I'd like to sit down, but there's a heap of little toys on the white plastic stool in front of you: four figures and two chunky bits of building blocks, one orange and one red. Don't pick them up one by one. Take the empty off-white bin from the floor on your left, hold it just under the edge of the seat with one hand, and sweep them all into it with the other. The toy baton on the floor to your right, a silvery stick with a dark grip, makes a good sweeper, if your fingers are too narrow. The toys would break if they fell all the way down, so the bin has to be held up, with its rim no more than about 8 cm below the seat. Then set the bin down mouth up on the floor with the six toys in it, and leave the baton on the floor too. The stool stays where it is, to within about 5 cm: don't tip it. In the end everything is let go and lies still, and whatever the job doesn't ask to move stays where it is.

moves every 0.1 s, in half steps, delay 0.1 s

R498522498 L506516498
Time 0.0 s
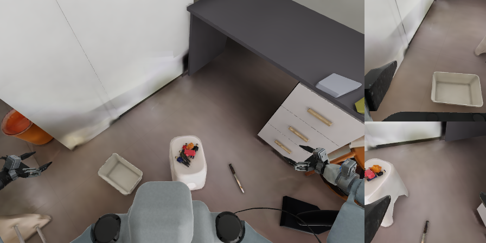C561 R626714330458558570585498552101e616704204 L344715324539556573589499454102e365706199

R496544496 L512534497
R492560492e483488475 L520546495e520486473
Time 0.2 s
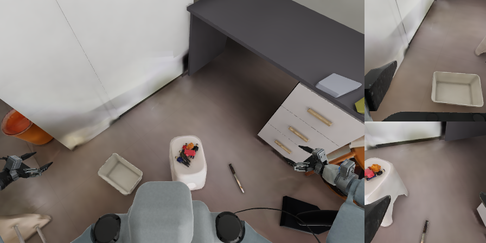C561 R627716330458558570585498552101e615704203 L344717324538556573589499454102e365706198

R492562492e483486475 L522550495e520480473
R493570490 L521556491
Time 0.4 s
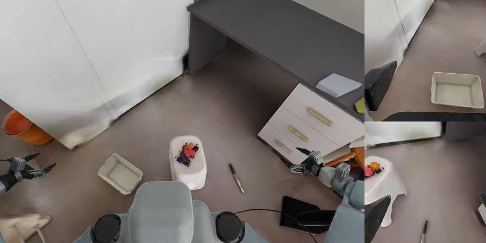C561 R626722329458557571585498552101e613704201 L346721324538555574589500454102e367705196

R490566493 L522554493
R490564493 L524550495
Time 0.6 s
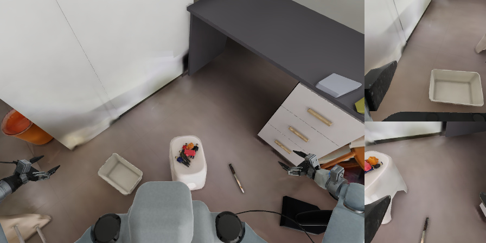C561 R626729328458558570585498552101e612704199 L348727323538556574589499454102e369705194

R492562494 L524550495
R492564494 L524550495
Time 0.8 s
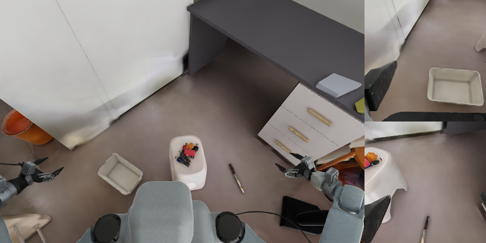C561 R625735328458558570585498552101e611705198 L350732322538556573589499454102e370706192

R492564494 L522550493
R490564493 L522550493
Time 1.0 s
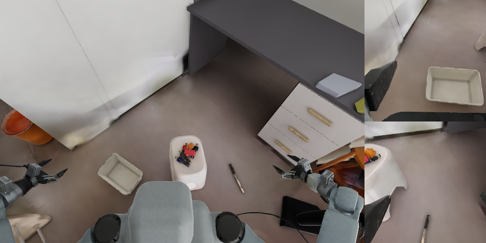C561 R624742327458558570585498552101e611706197 L352737322538556573589499454102e372707190

R490564495 L522552495
R492564496500500500494 L522552495498498500494
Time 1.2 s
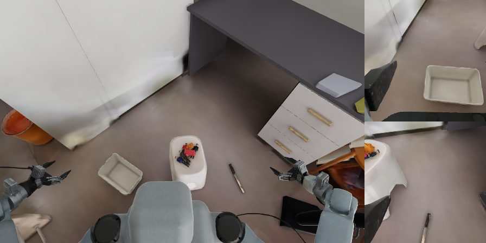C561 R624748327458558570585498552101e610706196 L354742321538556574589499454102e373708189

R492564496500500500494 L522550495498496498494
R492564498500500502493 L522550495496492498493
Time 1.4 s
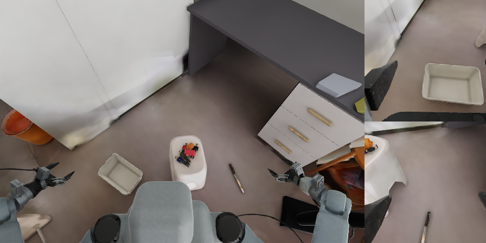C561 R623755327458558570585498553099e610707196 L355747321537556574590499456099e374709187

R490564497 L522550495494486498500
R494566498498500500494 L526550493494484496494
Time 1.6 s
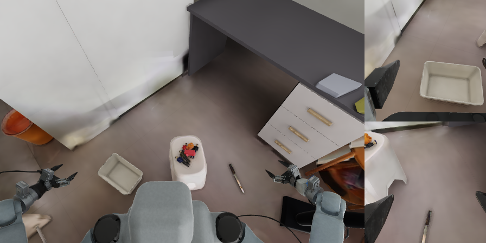C561 R622761326458557570585498553095e610708196 L357752320534557574592498460095e377710186

R494566500 L528550494494482494500
R492564500500500500494 L526550495492480494494
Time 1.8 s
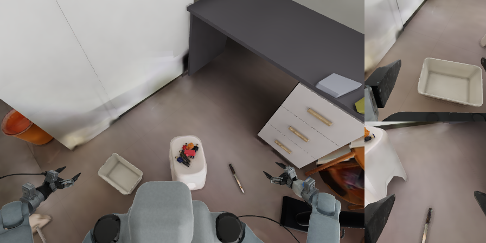C561 R621768326458558570585498553092e610709196 L358758320530558575594495466092e379711183

R494564500 L528548496492480496500e523494479
R494564500498500502494 L528548496492480496494e523490481
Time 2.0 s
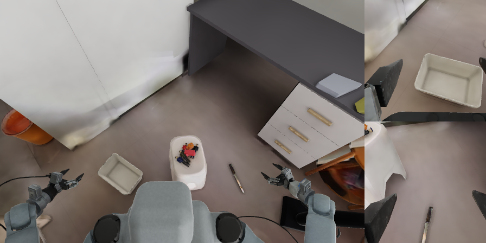C561 R621774326458558570585498553088e610710197 L360763319524560576596493475089e382711181

R494564502498500502495 L529552492490478493495
R494566502500500500493 L528550494490476493493
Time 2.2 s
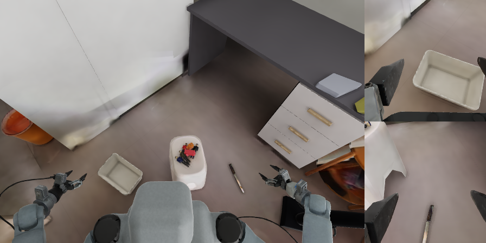C561 R620781326458558570585498553085e611711198 L362768319519562576598491483086e385711179

R494566502500500500495 L530548496492476494495e515488489
R494566502498500500494 L530548498492478494493e508478492
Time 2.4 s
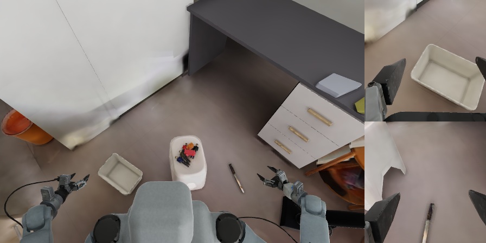C561 R619787327458557570585498553081e612712200 L363773318512564576599489494082e387711177

R494564502 L529554490488476493495
R494564504500502500494 L529550492490474493494
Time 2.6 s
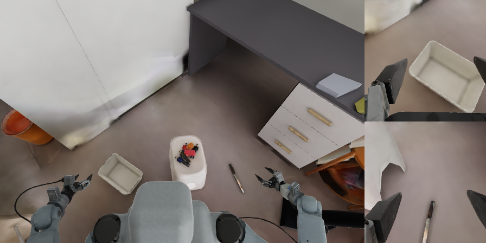C561 R618794327458558570585498553078e613713202 L365778318506566575599487503078e388710177

R494566504500502502495 L530546498492476494500e492486504
R494566502496502500493 L530546498492476494494e479474513
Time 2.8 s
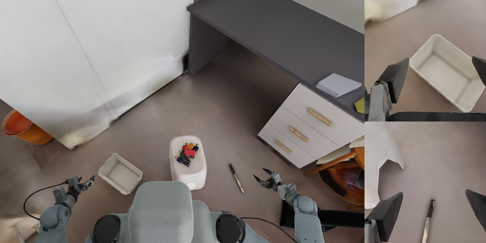C561 R617800327458557570585498552075e615715204 L366783317500568573598485514075e388711176

R496566504492502498495 L529552492488476493495
R494564504490504495494 L530550494490476493493
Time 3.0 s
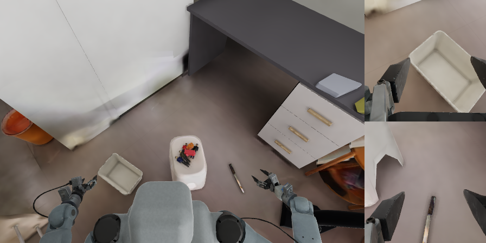C561 R617807328459559570586499552071e616716206 L368788316494571570596484525072e386709177

R494564506488506493500 L530546498492476494495e471508522
R490564503484506493495 L530546498492476494494e462506530
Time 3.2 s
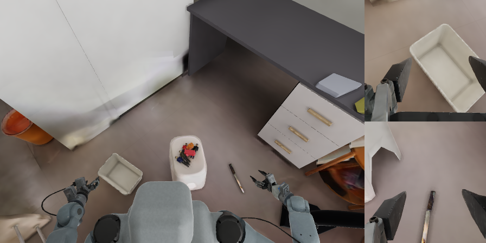C561 R617814328462562568587499550068e617717209 L370793316488573567592483535068e385711179

R486562507484504493500 L530550494488476493500
R486560507484506493495 L530550498490476491495
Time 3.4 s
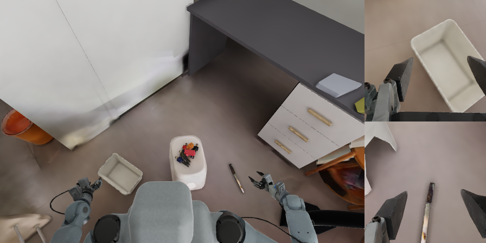C561 R616820329465567565588499548065e619717211 L372798315483576563588483544065e381712182

R486562505482506493500 L530546500492476494500
R486562507482506493495 L526548497492476494495
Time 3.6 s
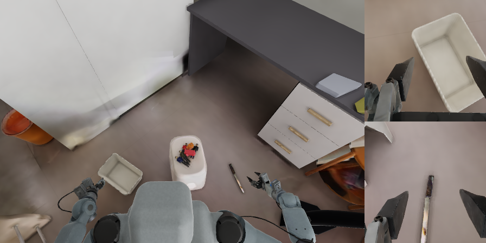C561 R616827329469572562589499545062e620717215 L374804314479579558583483553062e378717185

R487562509482508493500 L530548500494480494500
R485562509482506493500 L526550497494480494500
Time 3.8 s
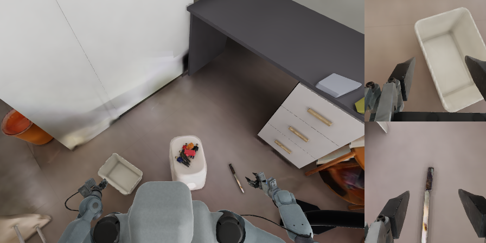C561 R615833330473577558591500542060e622717219 L376808314475580554577483561060e375721189

R485560509482506493500 L524552495492478494500
R492534506490504495500 L516530499494488498500
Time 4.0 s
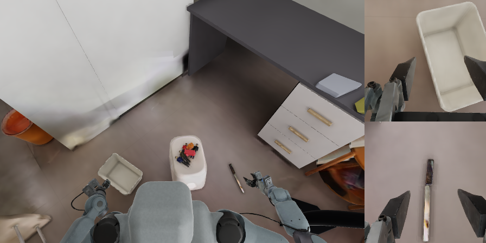C561 R613841331478582553592500539059e624718225 L378815313472583549570483570059e372727194

R494532504492502498500 L516526501496492498500
R496540504490504497500 L512530497496488498500
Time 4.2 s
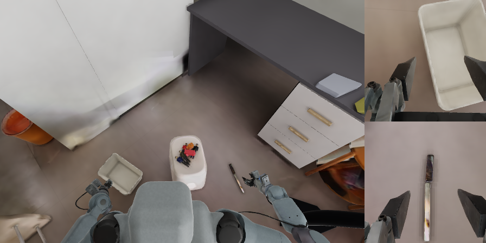C561 R612843332478583551592500539059e625718228 L379816313471583547569484571059e371730196

R498536508492504496500 L512530499496490496500
R500520504 L508518500
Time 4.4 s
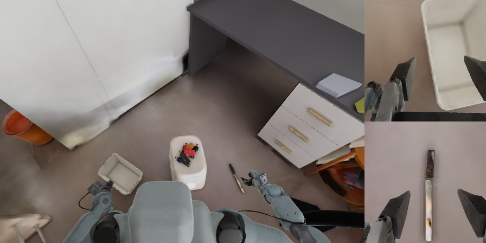C561 R612847332480585549593500537059e625720230 L381820312470584545565484574059e371732198

R500518504496502498500 L506514500498496500500
R502522502 L506516498498494500500
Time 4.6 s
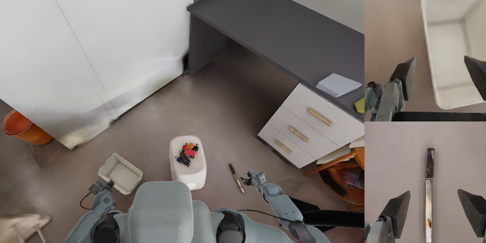C561 R612849333481586548593500537059e625722231 L381821312470585543564484575059e371734200

R498520504496502498500 L506516500
R500518500 L504514498498496500500
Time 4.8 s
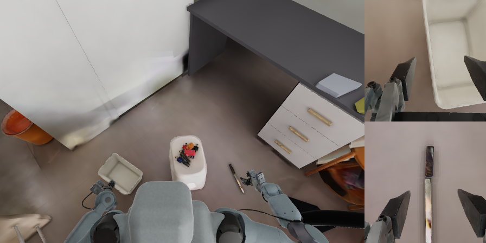C561 R611851333482587547593500536059e625723232 L382823312469585543562484577059e370736201

R500512504 L504512498
R502512500498502500500 L504508502
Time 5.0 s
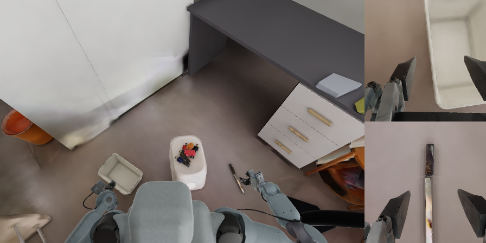C561 R611853333483587546593500536059e624725232 L382824312469585542561485577059e370737202

R500512500 L502508498500496498500
R500514500498502498500 L502510498
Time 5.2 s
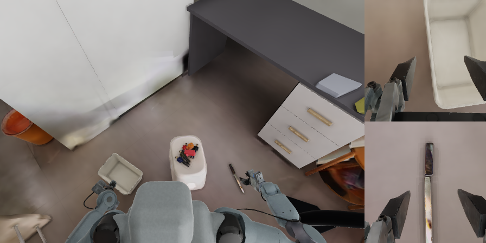C561 R611854334483587546593500536059e624726232 L383825312469585541561485578059e371738202

R500512500 L504510498
R500506500 L502504500
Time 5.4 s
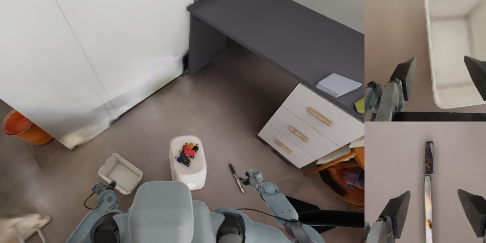C561 R611855334484588545594499535059e624728232 L383826312469586541560484579059e371738202

hold
R502502498
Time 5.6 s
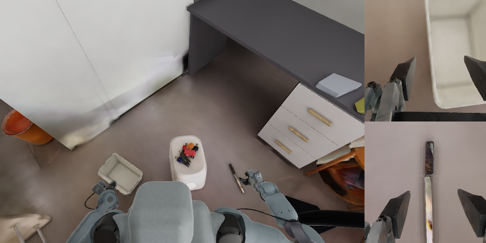C561 R611855334484588545594499535059e624728232 L383826312469586541560484579059e371739202

R502502498
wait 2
R498518500498500500495 L496522506
R494536502498500500495 L491544512
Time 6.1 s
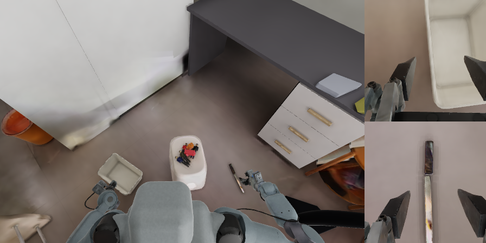C561 R611856334484588545594499535058e623729232 L383827312469586541560484579059e371739202

R490546505500502502492 L487558513498498500493
R492548508500504500495 L487562513498498500493
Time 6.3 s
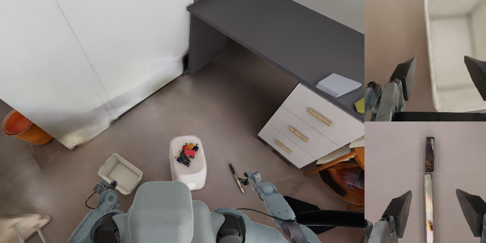C561 R610860334484588544594499535054e622733232 L382832314469586541560484579058e371742204

R494548508500504500492 L487562517500500500492
R494548508500504500494 L487564515
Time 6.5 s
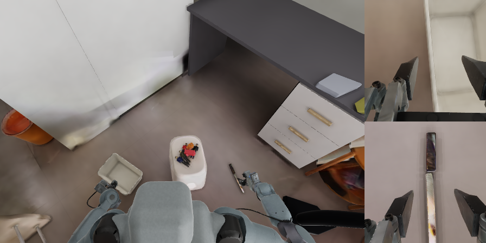C561 R609867334485588545594499534049e619740232 L381839316469586541560484579052e372746207

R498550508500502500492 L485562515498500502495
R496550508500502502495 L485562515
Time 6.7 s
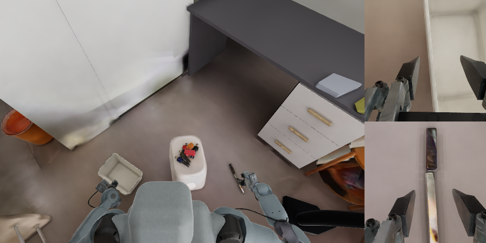C561 R608870335485588545594499533045e617744233 L380844317469586541560484579049e373749208

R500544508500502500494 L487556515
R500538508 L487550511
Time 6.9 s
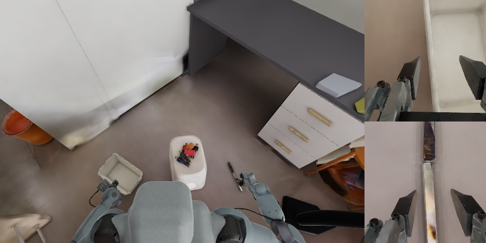C561 R608875336485588545595499532041e615749234 L379850319468586540560485579048e374752210

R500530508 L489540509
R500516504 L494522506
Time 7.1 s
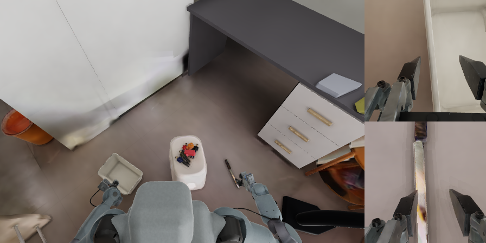C561 R608879336486588545595499532039e613752235 L378854320468586540560485579047e375754211

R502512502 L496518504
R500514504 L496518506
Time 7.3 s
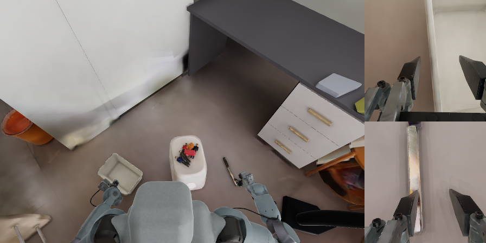C561 R608881337486588545595499532039e612754236 L377857321468586540560485579047e376756212

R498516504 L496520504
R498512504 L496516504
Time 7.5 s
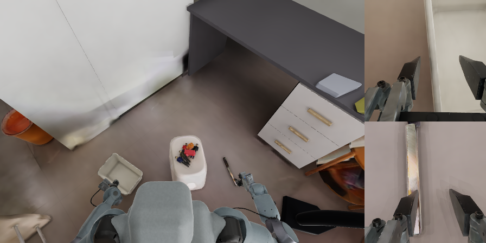C561 R608882337486588545595499532039e611755236 L377858321468586540560485579047e376757213

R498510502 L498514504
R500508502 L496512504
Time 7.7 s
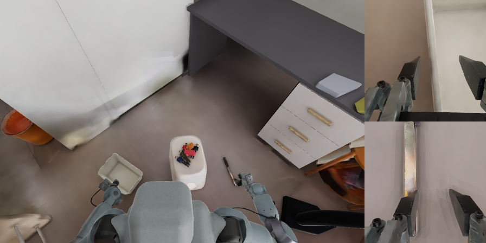C561 R608884337486588545595499532039e611756237 L376860322468586540560485579047e377758213

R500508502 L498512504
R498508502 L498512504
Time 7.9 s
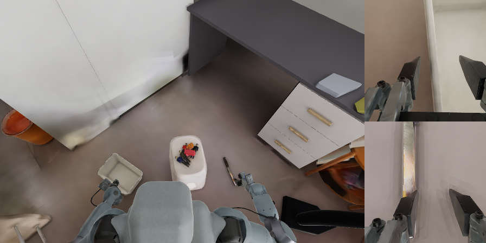C561 R608884337486588545595499532039e610757237 L376861322468586540560485579047e377758214

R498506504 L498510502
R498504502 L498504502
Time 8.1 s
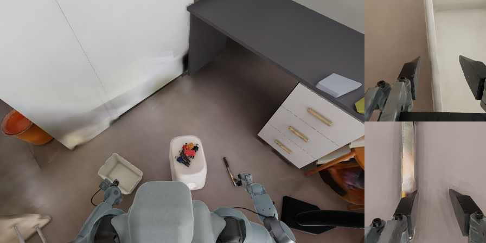C561 R608885337486588545595499532039e610757237 L376862322468586540560485579047e377759214

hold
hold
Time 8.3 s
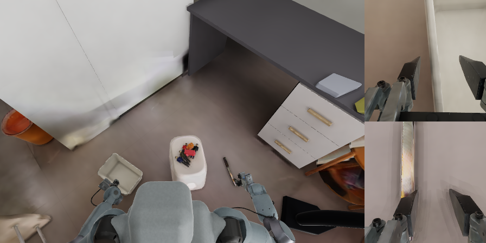C561 R608886337486588545595499532039e610758237 L375862323468586540559485579047e377759214

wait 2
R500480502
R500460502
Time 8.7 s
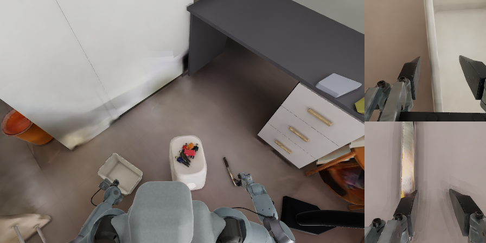C561 R607885337486588544595499532039e610757237 L376862323468586540560485579047e377759214

R495450510
R485450515
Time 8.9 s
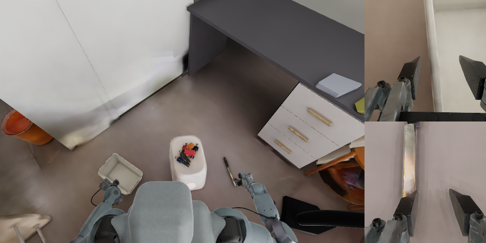C561 R608880338486589544595499532039e612754236 L376862323468586540560485579047e377759214

R473466525
R468482532502502502500
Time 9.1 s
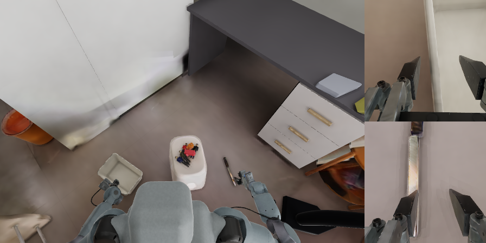C561 R606877339486589544595499532039e612753235 L376862323468586540560485579047e377759214

R466492538
R464496538
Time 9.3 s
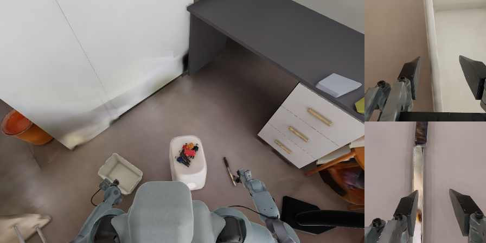C561 R603876342486588545595500531039e612754236 L376862323468586540560485579047e377759214

R466500538502502500500
R464504536
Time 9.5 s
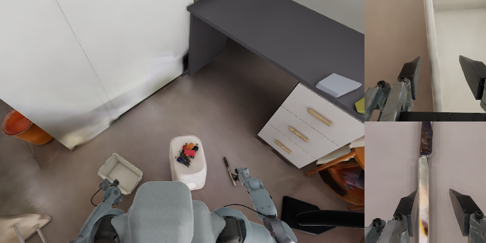C561 R599876347486588545595499530039e610757238 L376862323468586540560485579047e377759214

R473518525
R487524515
